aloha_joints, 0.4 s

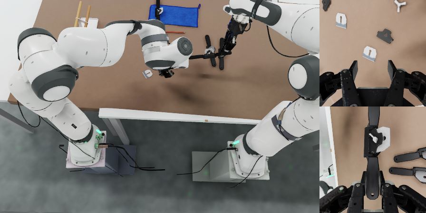R joints 50 -6 -37 -124 15 100 -74, 397 -249 157, -40 21 -89, 91 -5 -42, 24. L joints -44 -3 -21 -132 25 118 -34, 311 74 98, 25 33 -91, -58 -70 -41, 60. Camera -299 25 1114, 37 2 -93, 7 -100 1
[-0.765, -0.053, -0.374, -2.307, 0.445, 2.060, -0.598, 0.68, 0.871, -0.101, -0.639, -2.166, 0.258, 1.748, -1.297, 0.27]

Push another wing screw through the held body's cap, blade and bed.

[-0.773, -0.168, -0.408, -2.530, 0.621, 2.186, -0.713, 0.68, 0.871, -0.101, -0.639, -2.166, 0.258, 1.748, -1.297, 0.00]
